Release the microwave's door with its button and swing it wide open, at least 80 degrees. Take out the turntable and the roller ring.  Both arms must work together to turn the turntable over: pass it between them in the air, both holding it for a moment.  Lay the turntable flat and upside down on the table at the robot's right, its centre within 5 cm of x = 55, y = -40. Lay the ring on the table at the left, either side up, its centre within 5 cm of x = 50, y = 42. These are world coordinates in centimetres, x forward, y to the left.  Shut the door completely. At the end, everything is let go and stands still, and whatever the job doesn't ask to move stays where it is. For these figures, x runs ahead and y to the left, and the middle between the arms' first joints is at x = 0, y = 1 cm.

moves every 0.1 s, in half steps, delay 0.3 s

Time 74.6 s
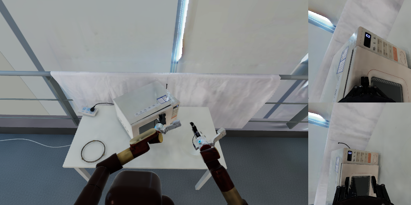C547 R570723393492541591537586465049e610728262 L527739432529526592539585464000e438724323

L477498515
L479500515
L481500515
L481500513e492488508
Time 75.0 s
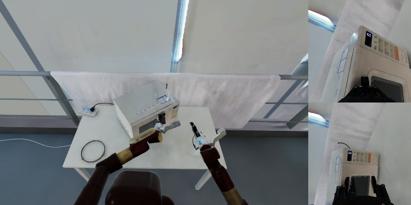C547 R570723393492541591537586465049e610728262 L526739433529526592538585464000e438724324

L481500513e492486508
L479498515
L479498515
L477498515
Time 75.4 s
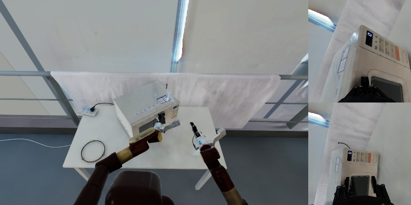C547 R570723393492541591537586465049e610728262 L526739434529526592539585464000e438723324

L477500517
L475500517
L473500518500494502500
L473498520500494502500
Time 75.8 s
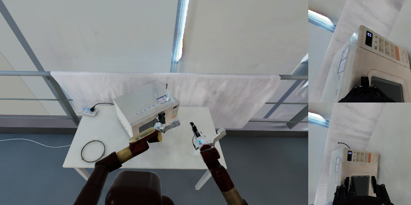C547 R570723393492541591537586465049e610728262 L526739434529526592539585464000e437722325

L473498520502494502500
L471498520502494502500
L471498518502492502500e492488506
L471498518502492502500e492488506
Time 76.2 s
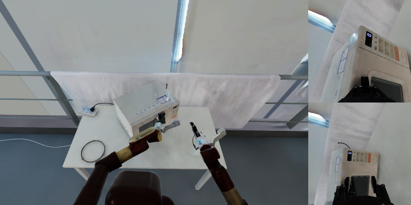C547 R570723393492541591537586465049e610728262 L526739434530527592538585463000e437722325

L471498518502494504500
L471498518502494502500
L471498518502494502500
L471498518502494502500
